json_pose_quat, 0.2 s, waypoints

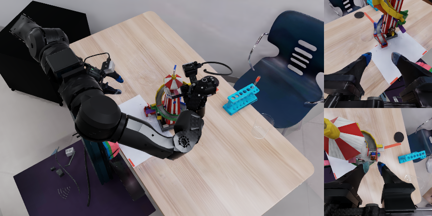R 375 -80 226, 22 52 -83, 95 -29 8, 21. L 202 147 147, 66 -51 -55, -61 -79 0, 51. Camera -98 -572 1094, 33 47 -82, 83 -56 1
{"right": {"position": [0.375, -0.080, 0.226], "rotation": [0.145, -0.761, -0.579, -0.256], "gripper": 0.021}, "left": {"position": [0.202, 0.147, 0.147], "rotation": [0.153, 0.833, -0.285, 0.448], "gripper": 0.051}}

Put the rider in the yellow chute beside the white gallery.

{"right": {"position": [0.373, -0.080, 0.226], "rotation": [0.174, -0.739, -0.573, -0.309]}, "left": {"gripper": 0.052}}
